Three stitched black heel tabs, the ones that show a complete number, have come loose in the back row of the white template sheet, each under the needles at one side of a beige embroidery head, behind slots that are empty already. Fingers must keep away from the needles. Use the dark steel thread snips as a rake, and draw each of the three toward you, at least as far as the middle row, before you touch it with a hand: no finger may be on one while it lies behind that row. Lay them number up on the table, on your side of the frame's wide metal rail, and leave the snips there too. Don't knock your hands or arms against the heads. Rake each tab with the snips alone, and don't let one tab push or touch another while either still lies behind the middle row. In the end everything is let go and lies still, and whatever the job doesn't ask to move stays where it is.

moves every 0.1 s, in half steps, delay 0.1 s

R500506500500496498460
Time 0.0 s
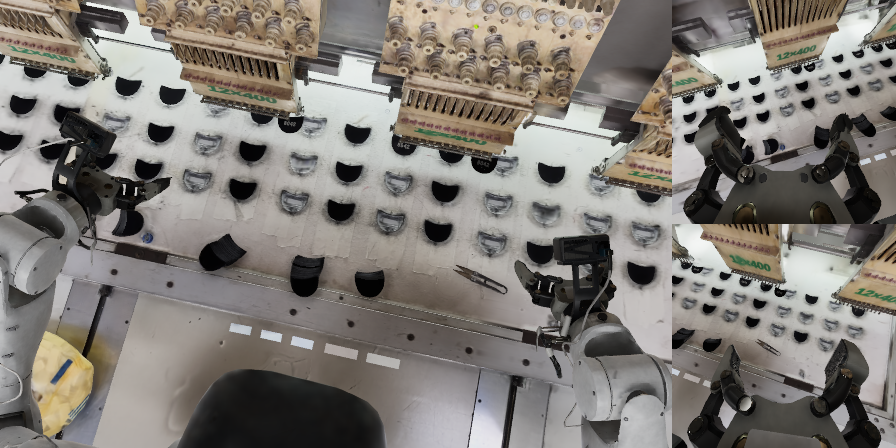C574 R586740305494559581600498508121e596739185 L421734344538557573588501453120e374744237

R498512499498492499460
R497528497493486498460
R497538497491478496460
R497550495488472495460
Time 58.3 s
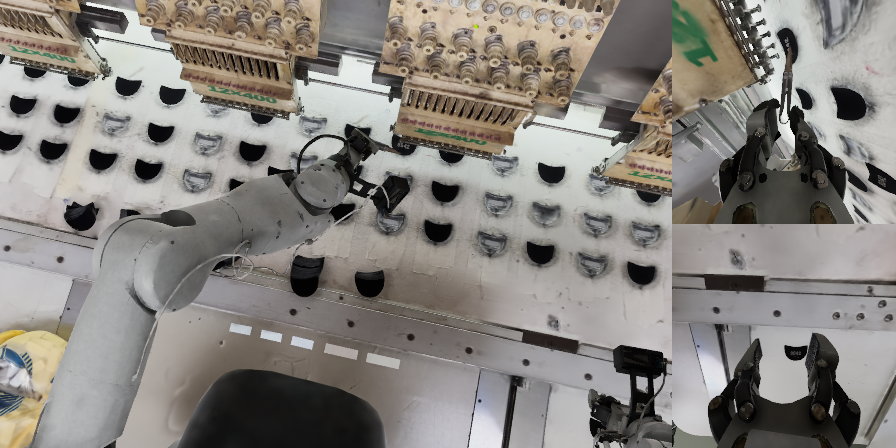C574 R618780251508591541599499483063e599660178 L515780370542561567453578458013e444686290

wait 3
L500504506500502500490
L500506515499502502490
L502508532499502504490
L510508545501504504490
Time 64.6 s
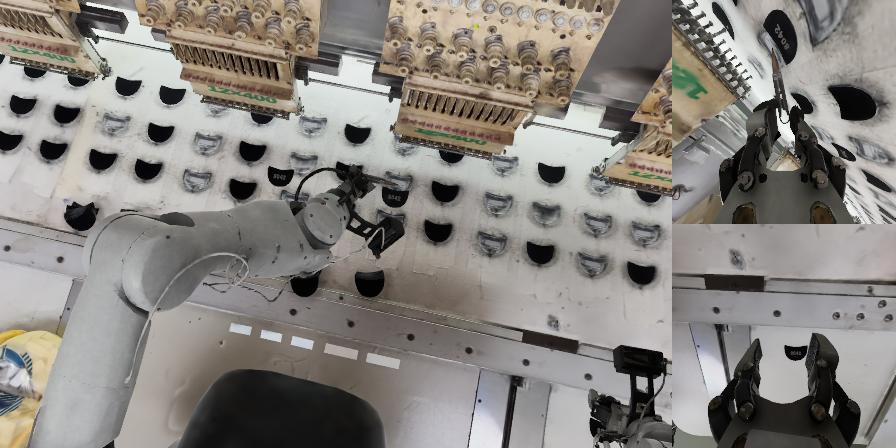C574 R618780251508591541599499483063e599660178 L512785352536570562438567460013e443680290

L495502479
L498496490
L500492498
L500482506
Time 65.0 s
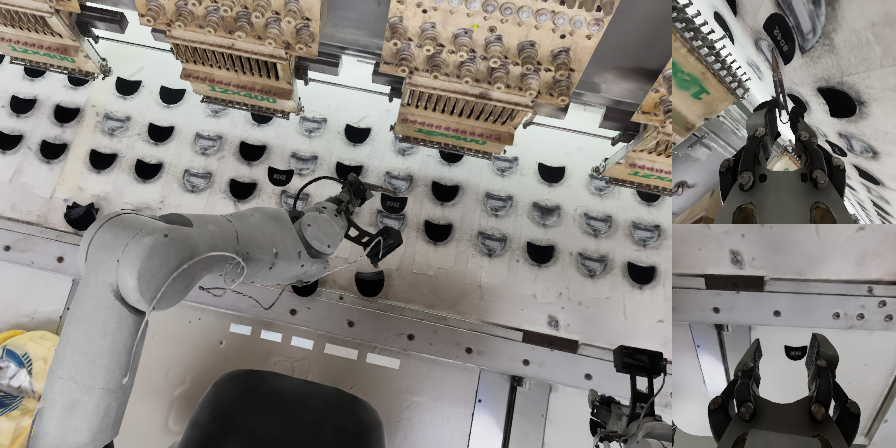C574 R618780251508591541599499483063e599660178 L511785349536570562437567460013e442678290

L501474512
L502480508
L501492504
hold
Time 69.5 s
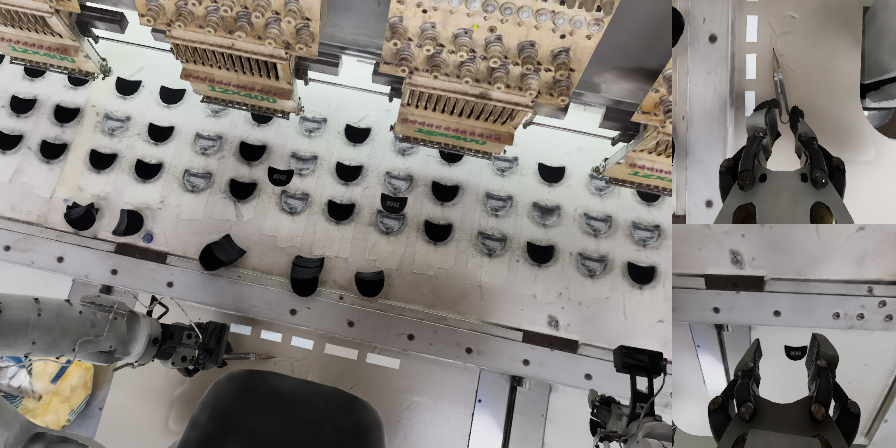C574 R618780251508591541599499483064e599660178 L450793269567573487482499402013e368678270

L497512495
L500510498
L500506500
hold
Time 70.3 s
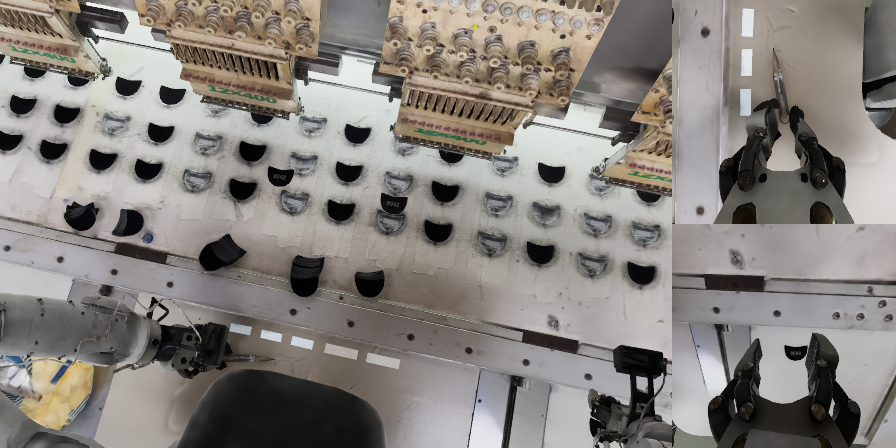C574 R618780251508591541599499483064e599660179 L450795268568572487482499402015e368680271

R475502523 L500494500500500500520
R465504534 L500488500500500500505
R453506543 L500480502
R448506548 L499476504
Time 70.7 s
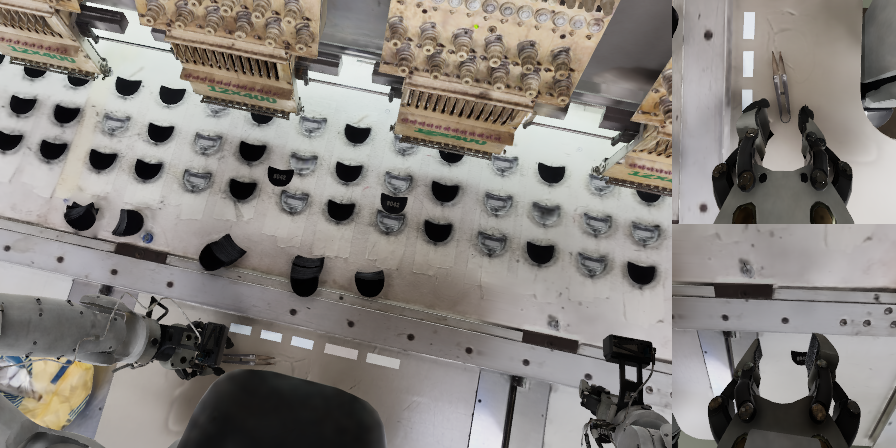C574 R614781256509591541598498483064e601663179 L450794268568572487482499402037e368678270

R445506551 L502456514
R443506552 L503440520500498500500
R443508552 L509448537500488502530
R443508552 L512462548499480504530
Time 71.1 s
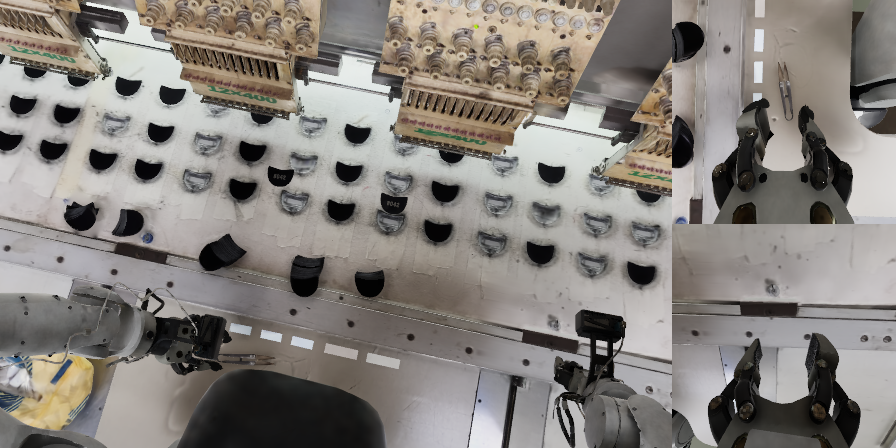C574 R604782266509591540598498483064e605672182 L450785271568573488484498401043e366673266

R445506551502498501500 L516480556497472505519
R445506551 L518492563498466507500
R443506552 L518500561498466507500
R443506552 L520500561498466507500
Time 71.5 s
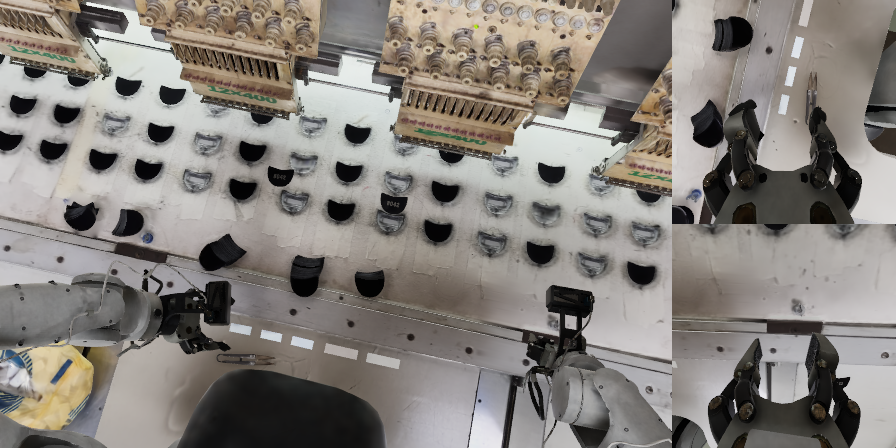C574 R594783276509591541599497483064e609688185 L453781284566575501506496400067e366671265

R446506553 L518502561496466507500
R444506554 L518502561496466507500
R443502558505502505500 L516502562496466507500
R445500560 L518500561496466507500
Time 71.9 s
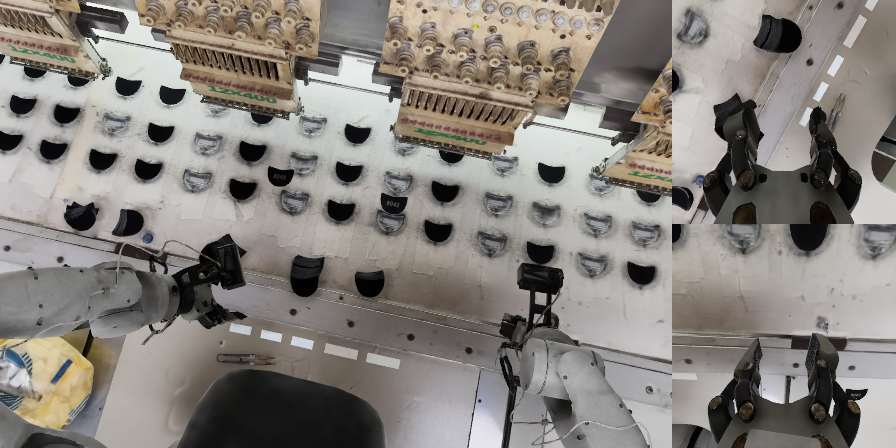C574 R584785286509591541599498483064e607717189 L457782297559579515533494406067e370672270

R447500557 L518502563496464507500
R446500555 L520502563498466507500
R448502555 L518502561498466507500
R448502555 L518500561496466507500
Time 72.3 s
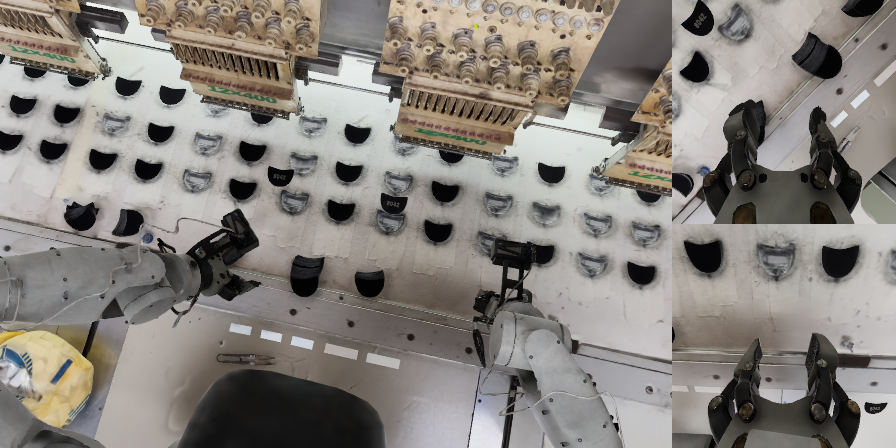C574 R574786296509590542599499483064e602731200 L460782311549582528557494418067e376672276

R448502555 L520502563496466507500
R448502555 L521500565496466507500
R449504552 L518502563496466507500
R449504552 L518500563498464507500
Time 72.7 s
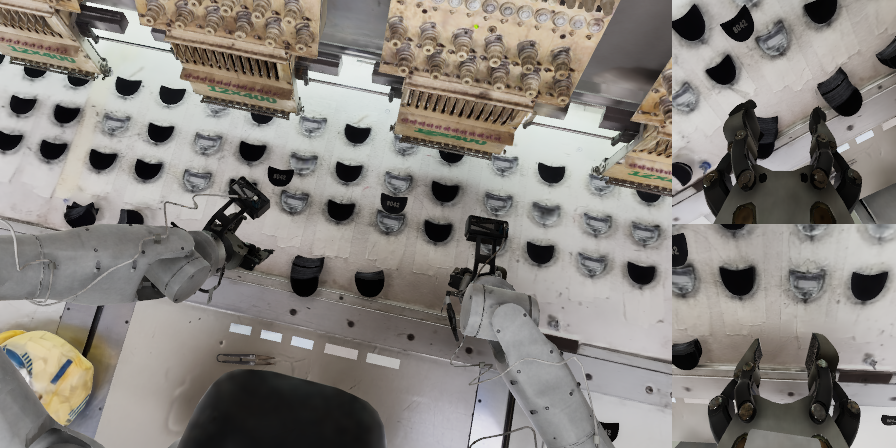C574 R564787307508590542599499483064e596737213 L463782324536586536576495436067e385674282

R449504552 L518504563498466507500
R449504552e471500563 L520508563495468505500
R449504552e468496562 L518516563495472505500
R451502552501500498500 L516522564497474505500
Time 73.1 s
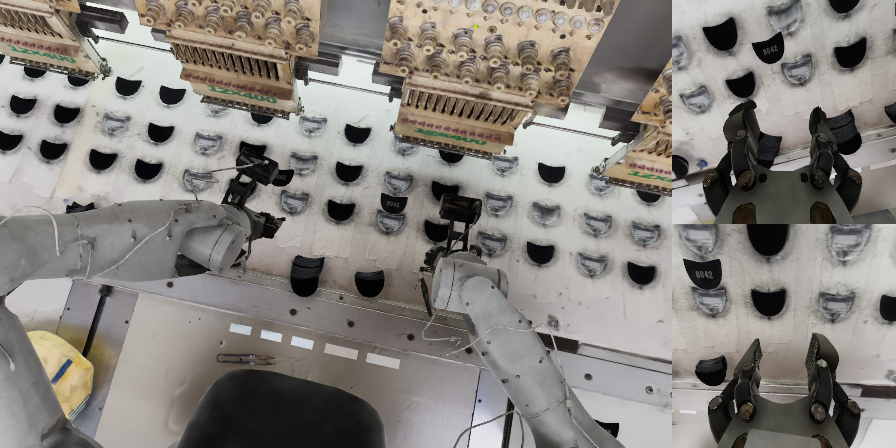C574 R553789317508590542599499483064e589740225 L467783337523588541590497456067e394678288

R449502552 L512526563497474505500
R449504550 L512526561497476505500
R451504552 L514526561497476505500
R451504552 L513526559497476505500
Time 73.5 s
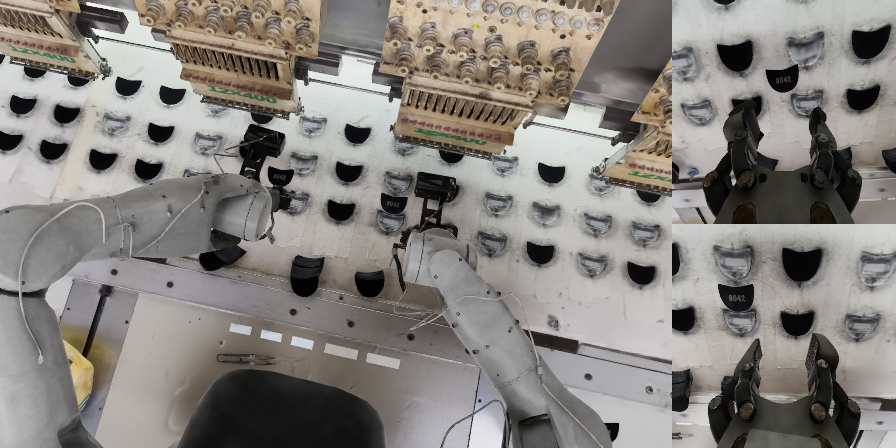C574 R543790327509590542599498483064e581740235 L469788350512590542596500473067e405684292

R471500532 L507516535499486502500
R476500527 L503508518500492502500
R475504531 L501508512498494500500
R469502531 L502508510498496500500
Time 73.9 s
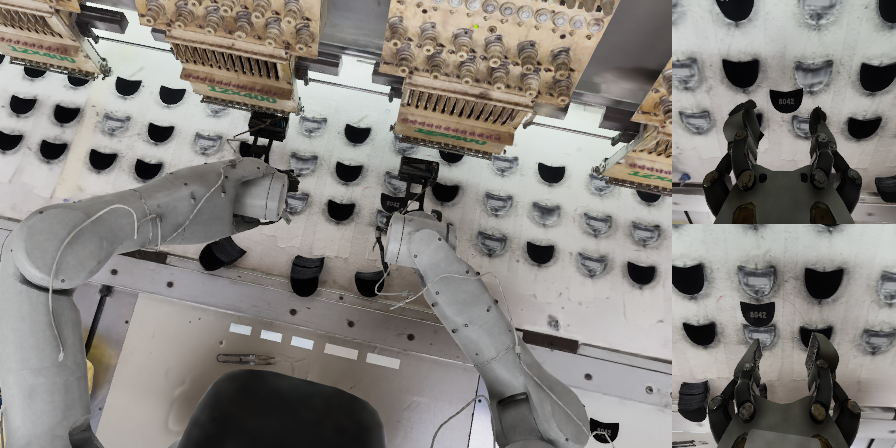C574 R537790334509590542598499483064e574740242 L471791357506590543598502483067e413688294

R482500519 L500504506e517494502
R488500516 Le515490500
R486502518 L497498505
R484500517 L497500503
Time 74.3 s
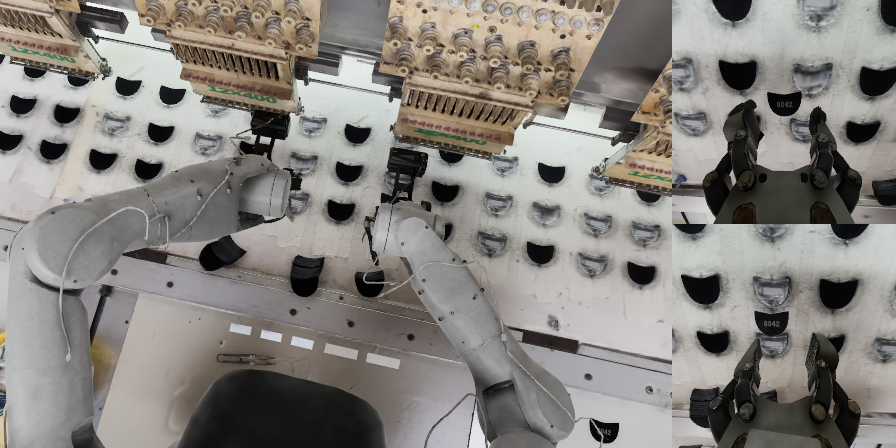C574 R533791338509590542598499483064e569739246 L471791358505591542599502484067e415687294

R489500513
R493500512
R492500510
R492498508
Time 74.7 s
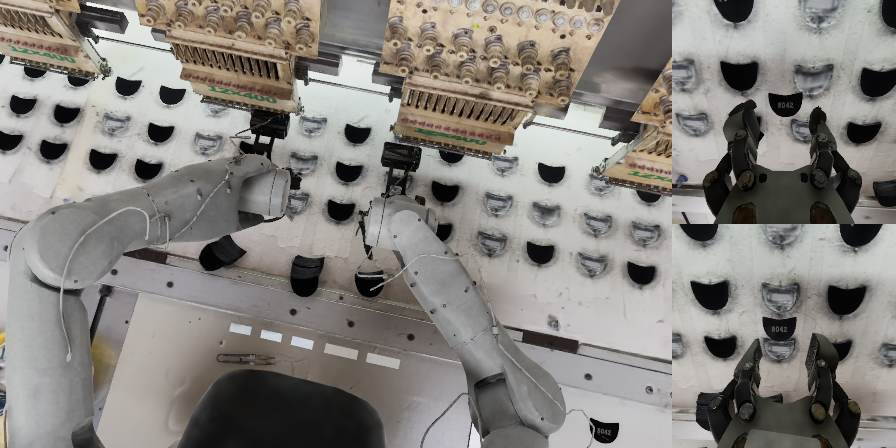C574 R530791341509590542598499483064e566739248 L471791358505590542599502484067e415687294

R492500510
R492500510 Le508490500
R495500505 Le508490500
hold
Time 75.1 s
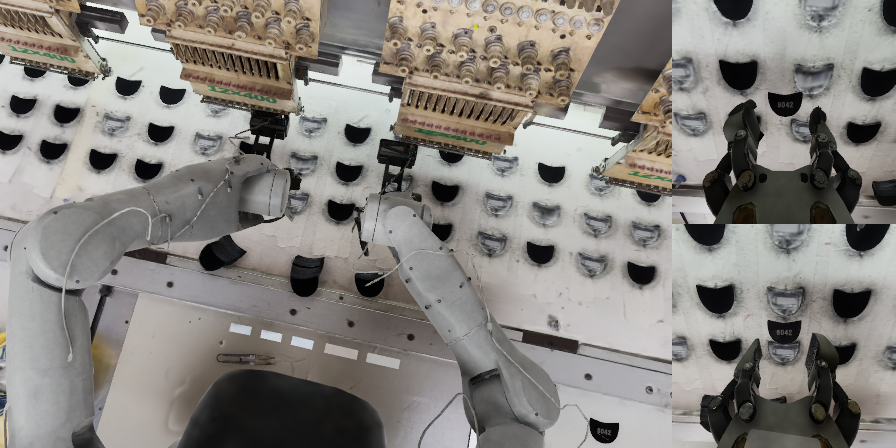C574 R529791342509590542598499483064e565739249 L471792358505591542599501484067e416687294

hold
hold
hold
hold
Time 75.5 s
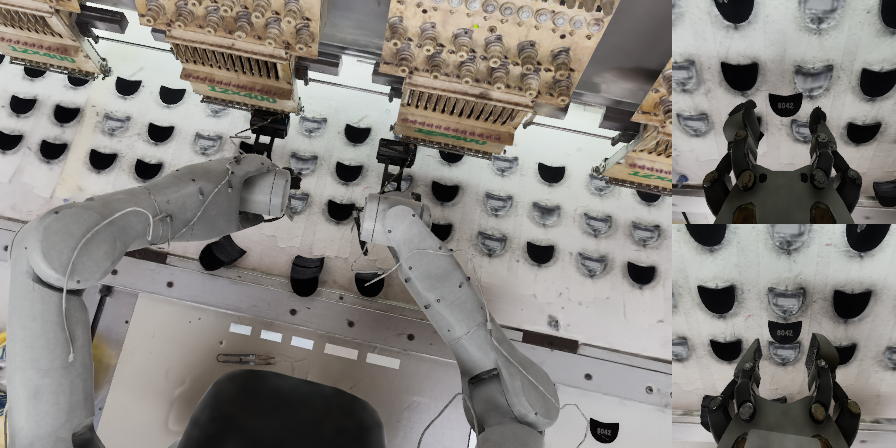C574 R529791342509590542598498483064e564739249 L471791358505590542599502484067e416686294

hold
hold
hold
R503512512502502500500 L505510511
R504524524 L507520521502498501500
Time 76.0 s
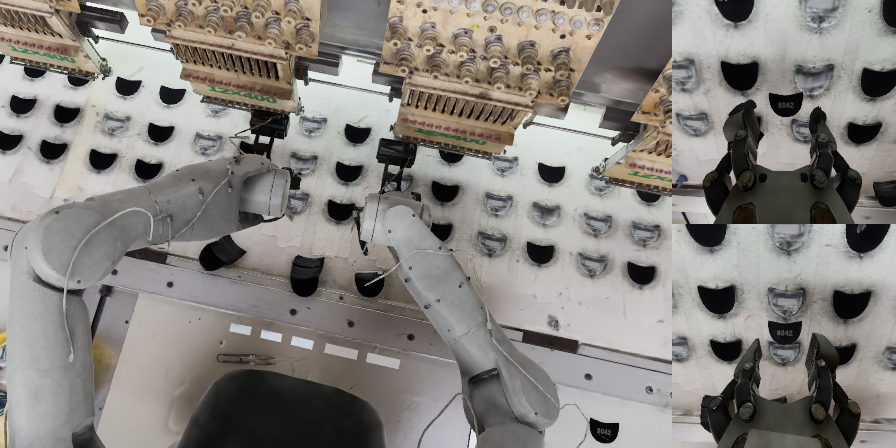C574 R529791343509590543598498483064e564739250 L471792358505590542599502484067e417687294

R503528520 L503526520
R501526512 L502526514
R501520506 L498520509
R500516500 L499518502
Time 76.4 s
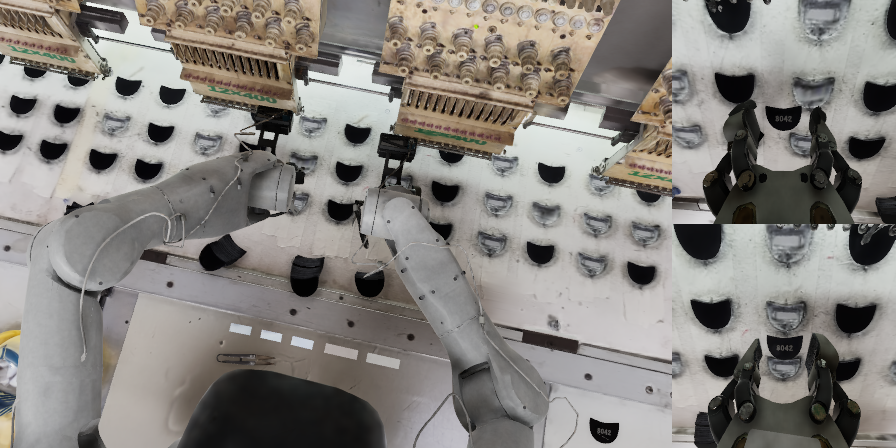C574 R530796347510589544598498482064e561739251 L472795362505590544599502485067e420690294

R500514498 L498514500
R497512497 L498512499
R497508497498502500495 L498508499500500500495
R499506496498502500495 L497506497498500500495
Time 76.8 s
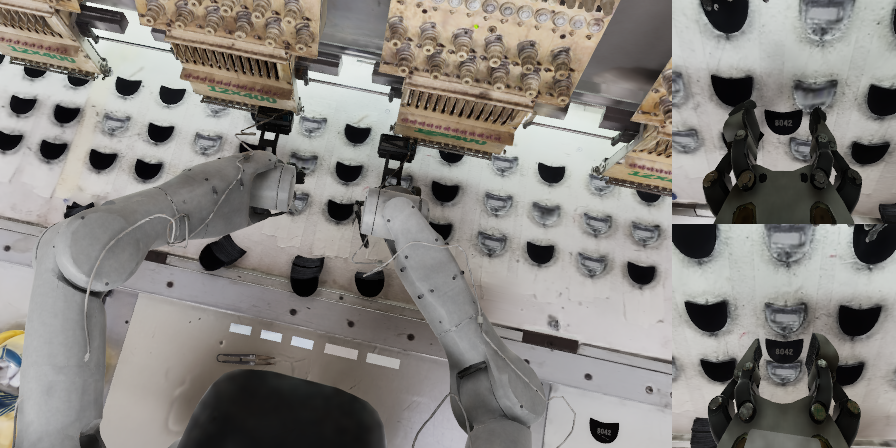C574 R530797348510589544598498482063e560739251 L473797363505590544599502485067e421692295

R499506496498500500495 L497506495498500500495
R499506494498500500495 L495508495498500500495
R499506494498500500495 L495508495498500500495
R499506496498500500495 L495506495498500500495
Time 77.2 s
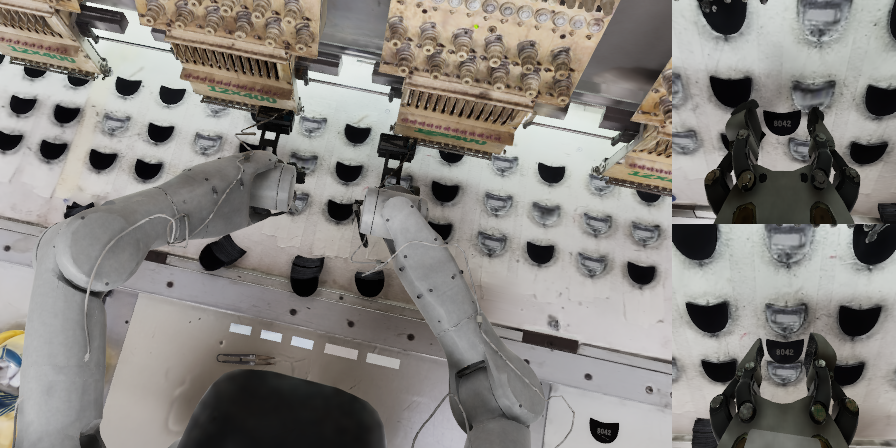C574 R530797348510589544598498482058e559739251 L473797363505590544599502485062e421692295

R499506496498500500495 L495506495499500502495
R499506494498500500495 L495506495499500502495
R499506494498500500495 L495508495498500500495
R499506496498500500495 L495508495498500500495
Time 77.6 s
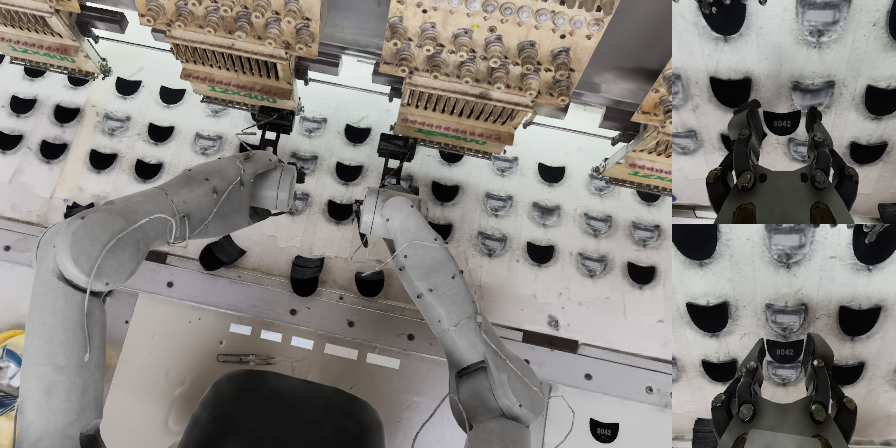C574 R530797348510589544598498482053e559739251 L473797363505590544599502484057e421692295

R499506496498500500495 L493508496499500502495
R501508496498500500495 L493508496499500502495
R499508494498500500495 L493508496498498500495
R499506494498502500508 L493508496498498500495
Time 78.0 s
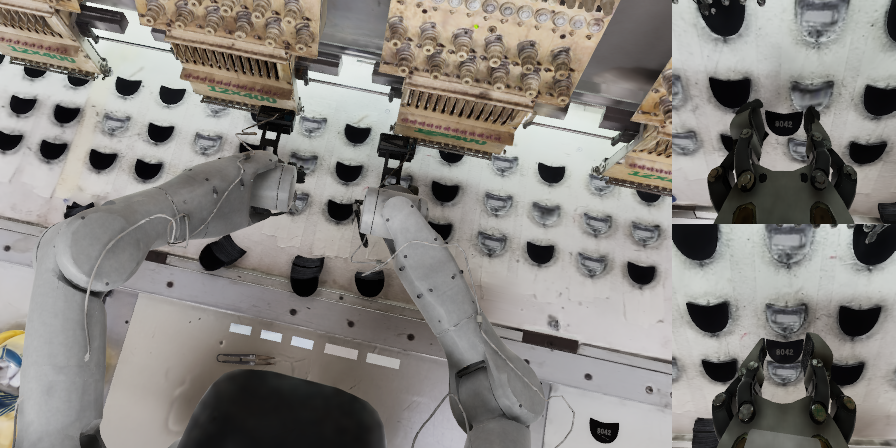C574 R530797348510589544598498482050e559739251 L473797363506590544599502484052e421692295

R501506496 L493508496498498500495
R499508496 L493508496498500500495
R499506496 L493508496499500502495
R500498494 L492500494499500502508
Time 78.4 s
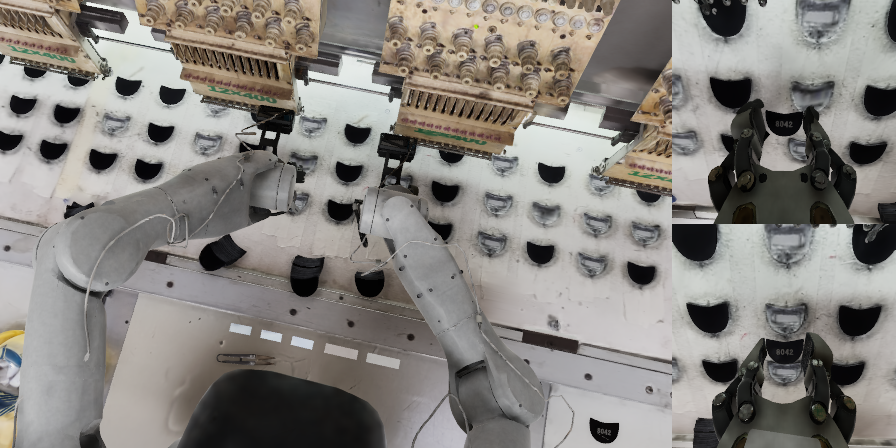C574 R530797348510589544598498481050e559739251 L473797363506590544599502484050e421692295

R500490492 L494492491
R498474486 L494474483
R497456482 L496458478
R500464492 L501466489
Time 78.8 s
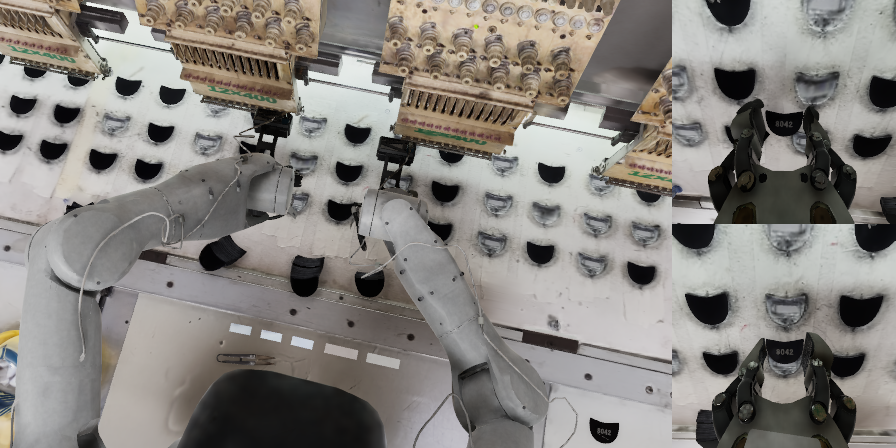C574 R529795344510591541598498481050e561739250 L471795360504590543599503484050e420690294

R503482503 L506484499
R503494505 L504494501
R503494505 L503494503
R503492503 L503494503
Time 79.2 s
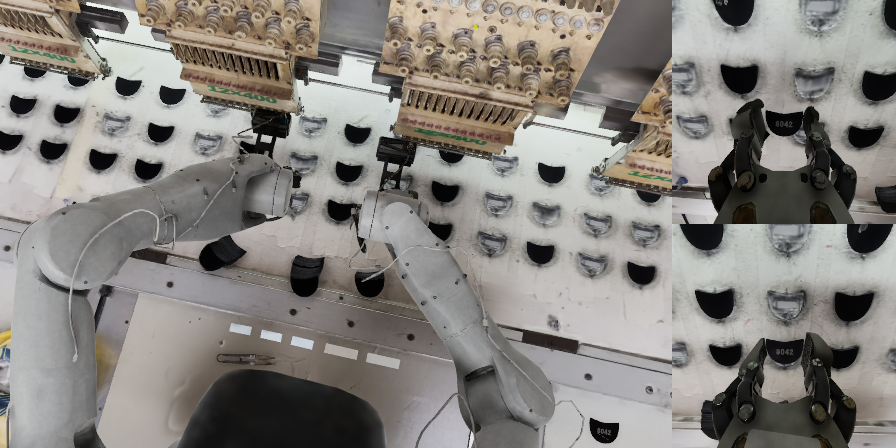C574 R529793343510590542598498481050e563738250 L471792359504590543599503484050e418687294

R501492504 L503496503
R501494504
R502496501
hold
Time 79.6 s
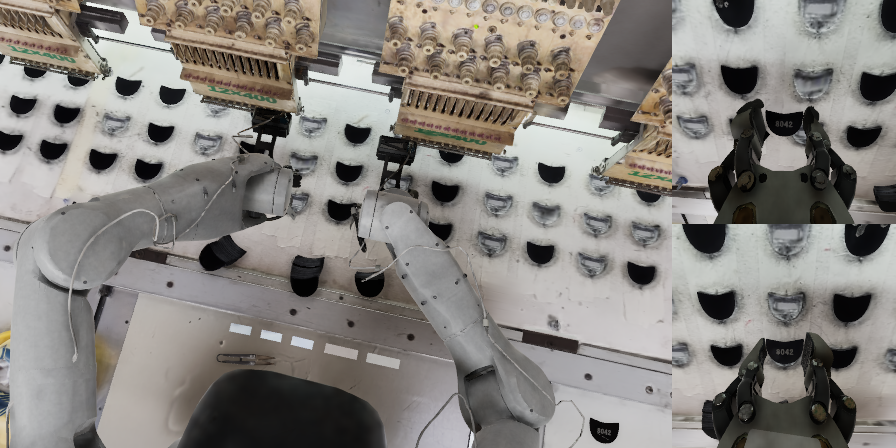C574 R529792344510590543598498481050e563738250 L472792359504590543599503484050e418687294

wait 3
R507500494500498500506 L496496493500500500506
R511498487 L493494487500502500500
R523498467 L480488472498508500500
R531496453 L471482458498512500500
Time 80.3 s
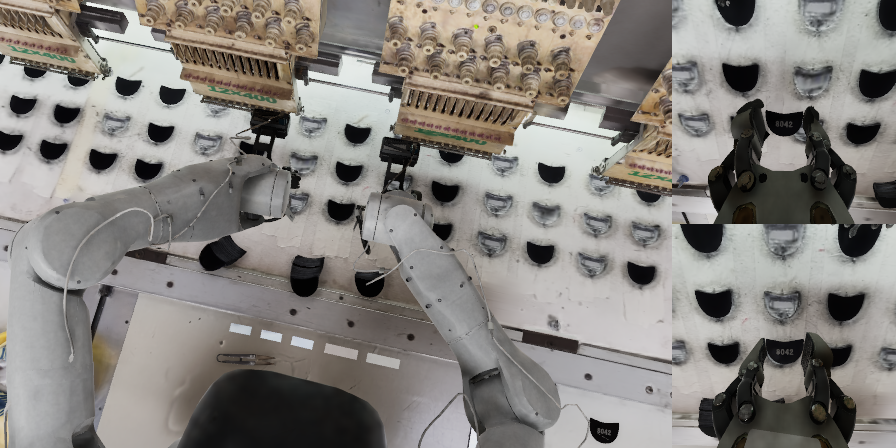C574 R531791342510590543598498482050e566738248 L471790357505590543599502483050e415685294

R541496444 L462478450498514500500
R541496442500496500500 L463476445498514500500
R543496441 L461478444498514500500
R540496440 L461480444498516500500
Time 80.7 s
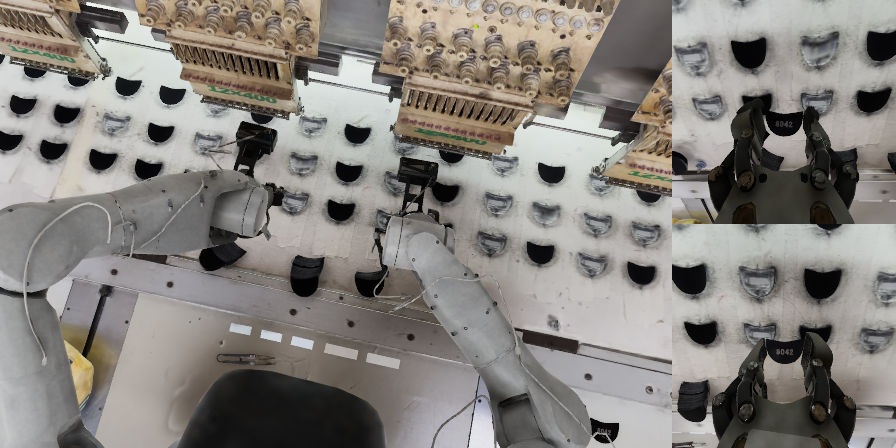C574 R539789331510590543599498483050e577740240 L464786348510590542596502474050e405678291

R540498440499498502500 L460488442498516500500
R542500440 L460494442498516500500
R545502441498498500500 L460502440497518503500
R542502440498496500500 L458504441497518503500
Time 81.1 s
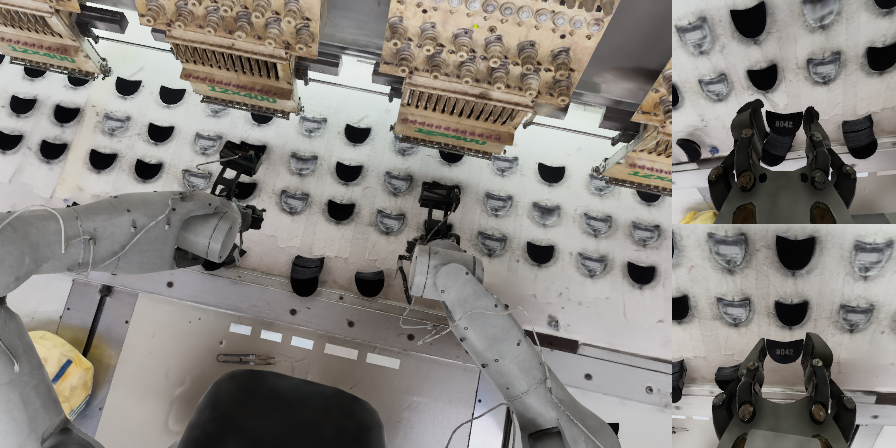C574 R547788320508590543599498484050e587739229 L457783337514591539593502462050e394672287

R542504440e549480440 L457504439496518501500
R542504440500498500500e546476437 L457504439498518500500
R544504439500496498500 L457502439498518500500
R542506440 L457502439496516501500
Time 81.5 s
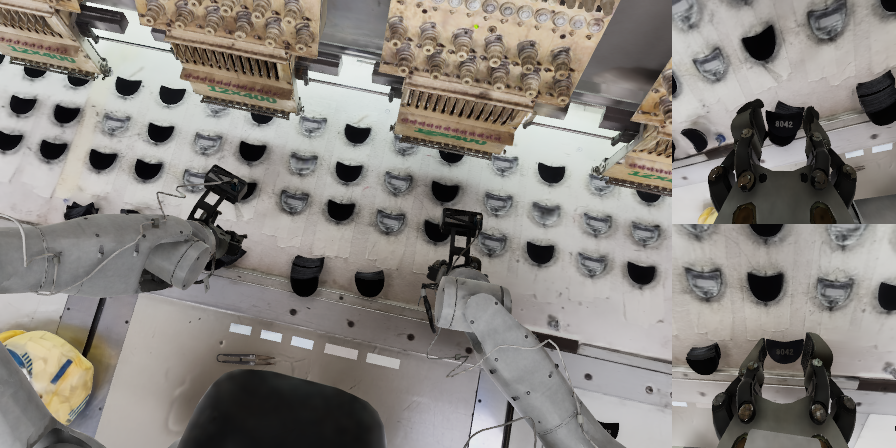C574 R555788310507590543599499486050e595736219 L450784327518591537587502451050e387669282

R544504439 L457502439496516501500
R542504440498498500500 L457504439496518501500
R542504440 L457504439496518501500
R544506437498496500500 L457504439497516503500
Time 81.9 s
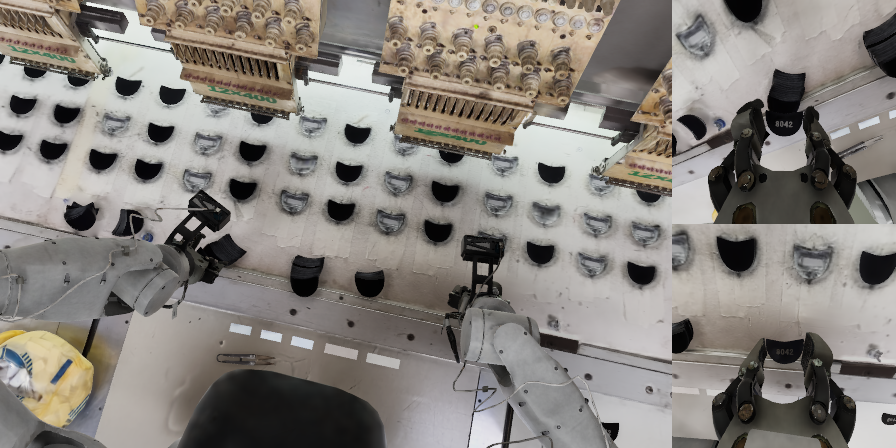C574 R565788297506590543599499488050e603729204 L441784314524592532579501439050e378666274

R544506437 L457502439499516502500
R546506437 L459502438498516500500
R544504437498498499500 L459502438496516501500
R546506437 L460502440496516501500
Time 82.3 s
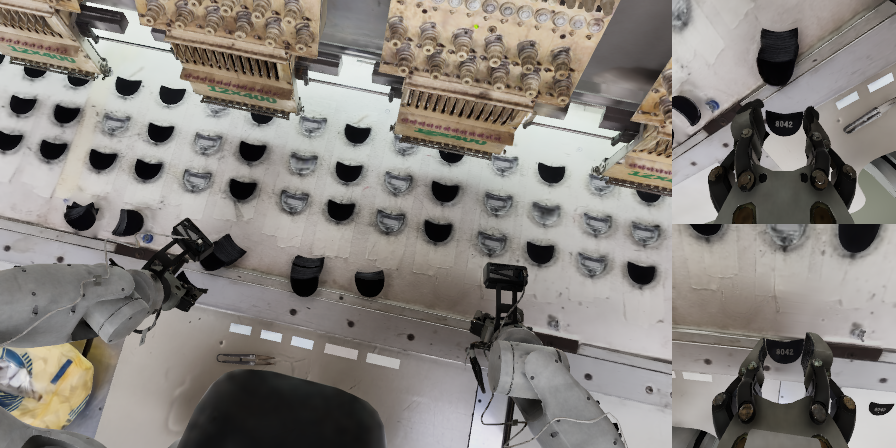C574 R573788285505590544599499490050e608716191 L433784302527592528571501429050e371663266

R546506437498496499500 L460506442498516500500
R547506434 L461510444498514500500
R547506434496498499500 L465522451496510501500
R547506432496496499500 L471530458498508500500
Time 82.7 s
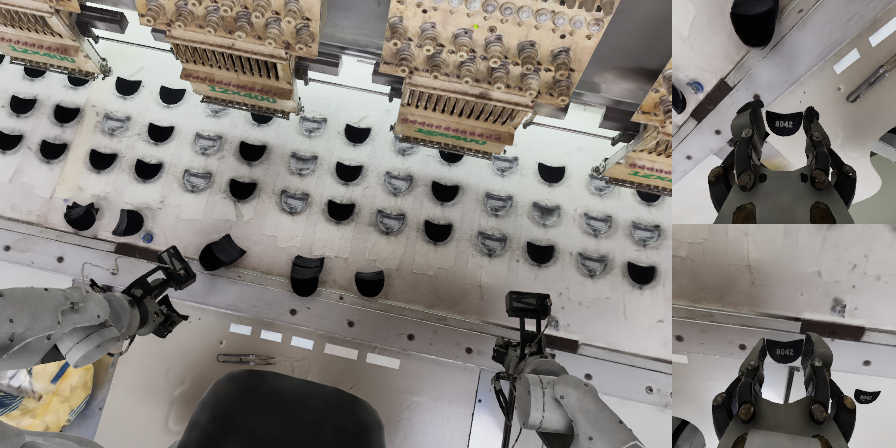C574 R582789274504590544600500492050e610693185 L426786291530592524562500422050e369659261

R547504434e481396499 L476540463498506500500
R548504436e477410500 L476544465497504503500
R545508435496498499500 L481540474
R546508437 L486536479
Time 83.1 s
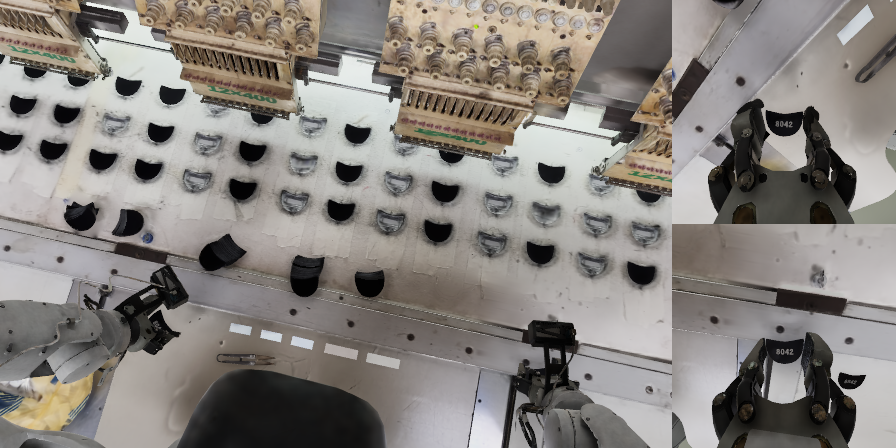C574 R591789262502590544600500495050e606674184 L422793285530593522558500419050e368662263

R545512443 L493524489
R541514450 L499514494
R524512467500500498500 L500506498
R520514474 L500504498
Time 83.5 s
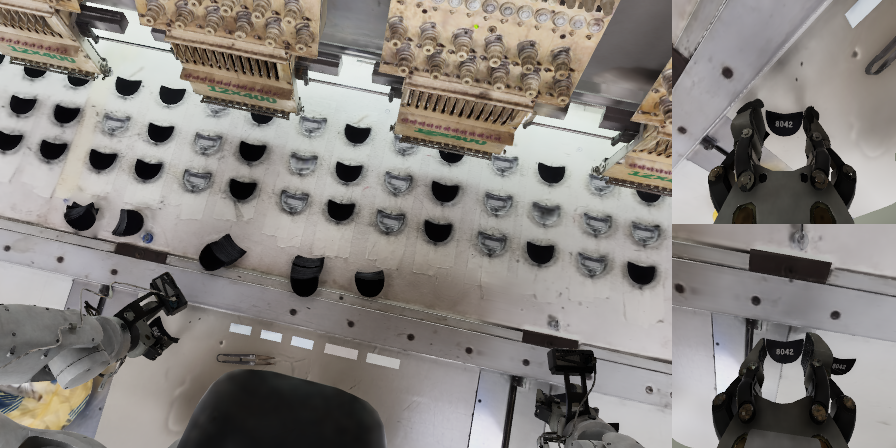C574 R597791252502590543600500495050e603666183 L421797283530593521559500419050e367666264

R516518475
R518518475
R513514480
R509512485498498500500
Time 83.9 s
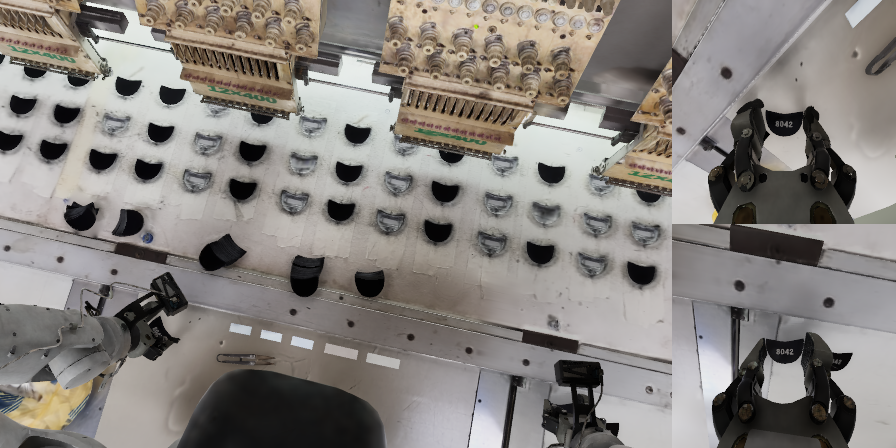C574 R601794248503590543600499496050e603666183 L421797283530593521559500419050e367667264

R505512488
R506512490
R504514491
R504512493
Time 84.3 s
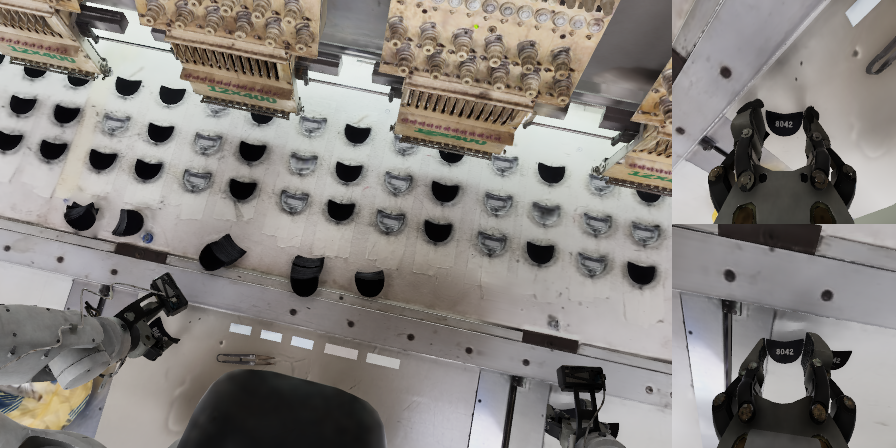C574 R603796246503590543600499497050e604667184 L421797283530593521558500419050e367667264

R500512494
R499512496
R500508498
R500504498
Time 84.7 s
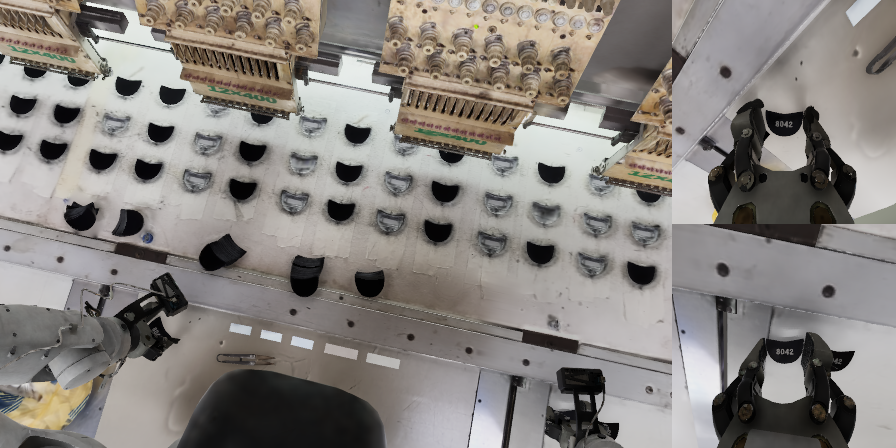C574 R603797245503590542600499497050e604668184 L421797283530593521558500419050e367667264

hold
hold
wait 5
R500500500500500500514 L500500500500502500514
R500500500500500500514 L500500500500502500514
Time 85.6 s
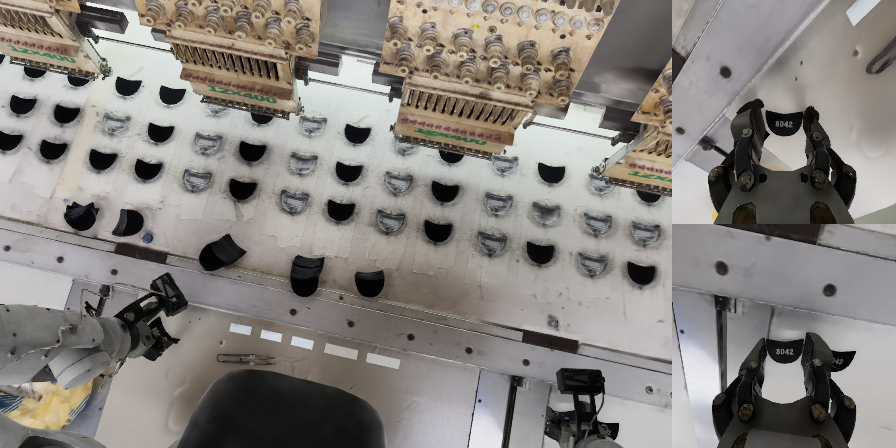C574 R603798245502591542600499496052e604668184 L421797283530593521558500419052e367667264

R500500500500500500510 L500500500500500500510
hold
hold
hold
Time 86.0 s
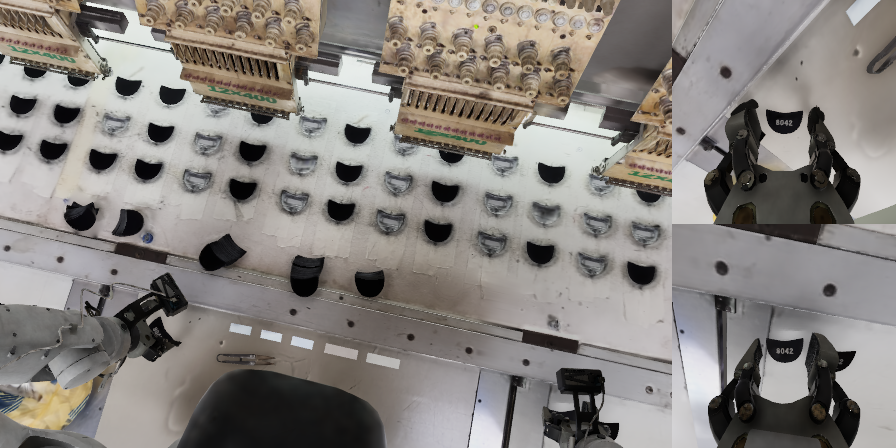C574 R603798245502591542600499496063e604668184 L420797283530593521558500419063e367666264

hold
R500496500 L500494500
R500490500 L500490500
R505466495 L497468503
R510446491 L493448504
R523436484 L487436514
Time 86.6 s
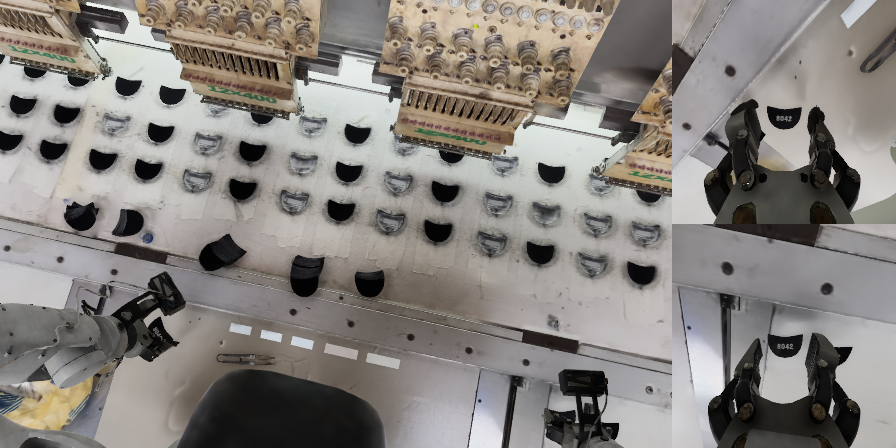C574 R603794244502591542600500497063e602664184 L420793283530593521558499419063e369662263

R528432474 L480432520
R528444474 L480444520
R524458479 L484458517
R512478491 L492478508
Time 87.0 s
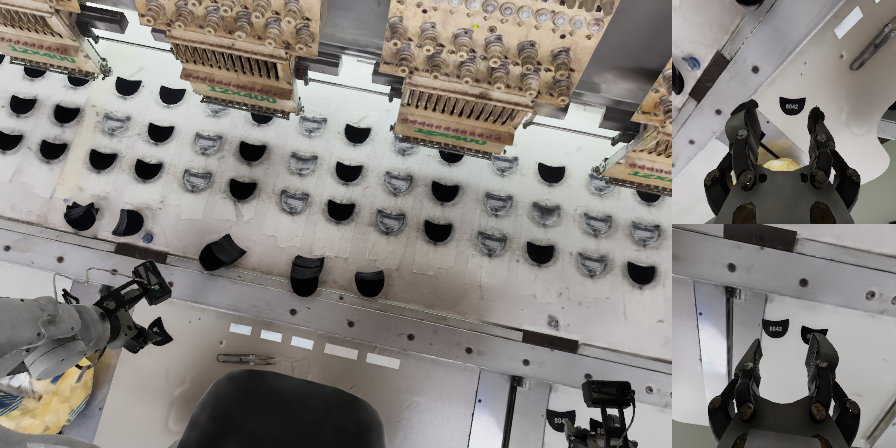C574 R608782239502591542600499497063e595653182 L417782286530593521558499419063e374649257

R506490499 L497492505
hold
hold
hold
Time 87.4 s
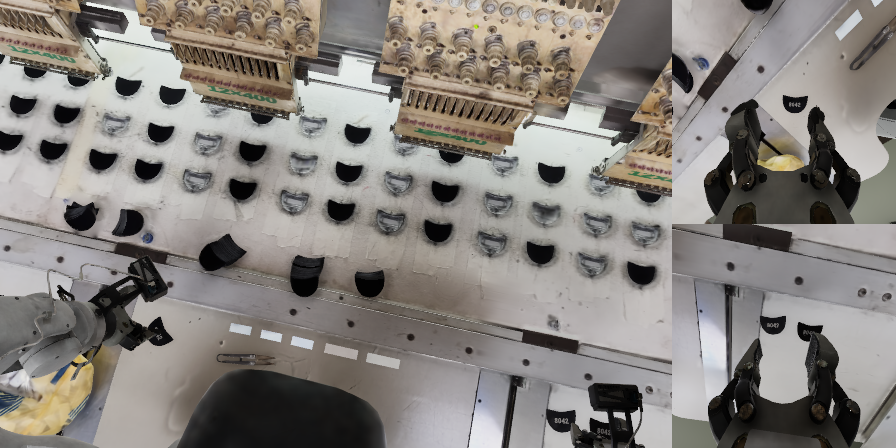C574 R609781238503591542600499497063e593651181 L416780286530593521558500419063e376646256

hold
hold
hold
hold
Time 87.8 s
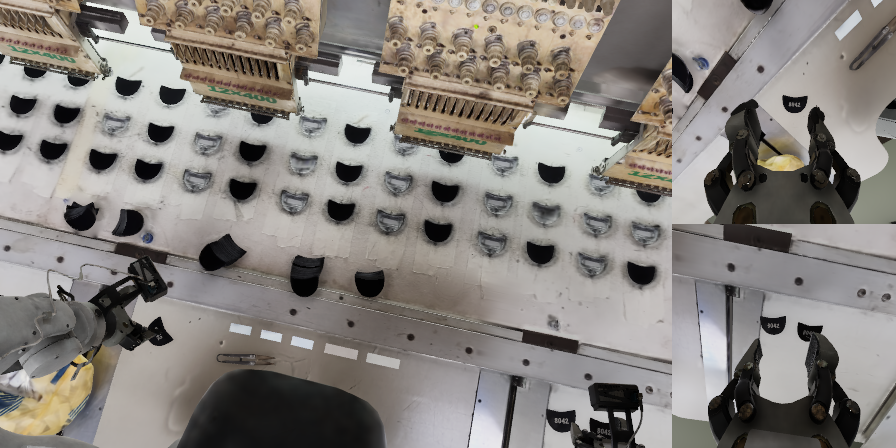C574 R609780239503591542600499496063e593651181 L416780286530593521558500419063e376646256

hold
hold
hold
hold
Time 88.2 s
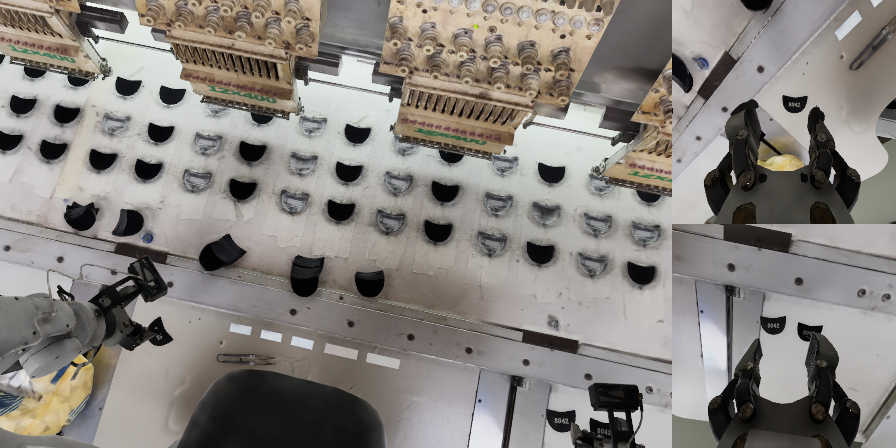C574 R609780239503591542600499496063e593651181 L416780286530593521558500419063e376646256

hold
hold
hold
